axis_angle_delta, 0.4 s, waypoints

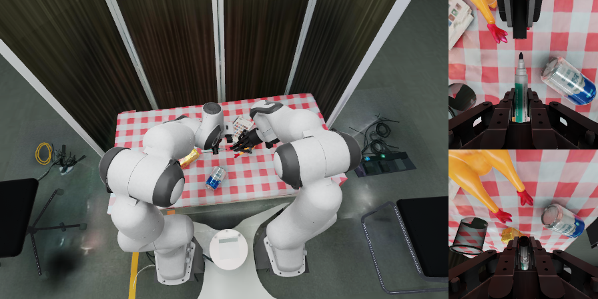R 424 -65 142, -2 72 -69, -100 -4 0, 14. L 418 41 142, 0 2 -100, -100 -5 0, 14. Camera -190 11 1254, 48 -1 -88, -6 -100 -2

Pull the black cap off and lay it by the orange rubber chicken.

right position: 0.0 -0.4 0.0; rotation: 0.28 0.08 0.96 0.2; gripper: 0.0
left position: 0.0 0.0 0.0; gripper: 0.0
